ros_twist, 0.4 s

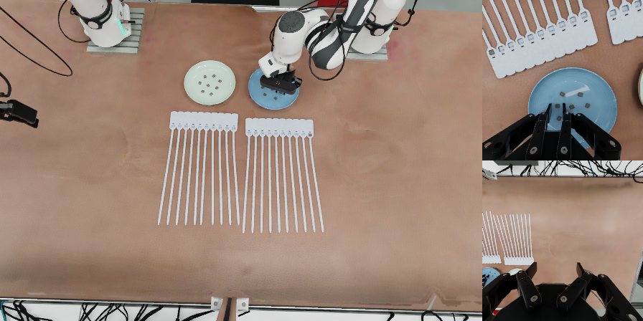R 579 -482 409, -9 0 -100, -3 -100 1, 89. L 244 176 30, 0 5 -100, -33 -94 -5, 28. Camera 860 20 1022, -31 1 -95, -2 100 1

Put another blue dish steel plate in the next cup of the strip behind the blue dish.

right_twist: {linear: {x: 0.000, y: 0.000, z: 0.000}, angular: {x: 0.00, y: 0.00, z: 0.00}}
right_gripper: {position: 0.089}
left_twist: {linear: {x: -0.002, y: 0.000, z: -0.010}, angular: {x: 0.00, y: 0.00, z: -0.02}}
left_gripper: {position: 0.027}
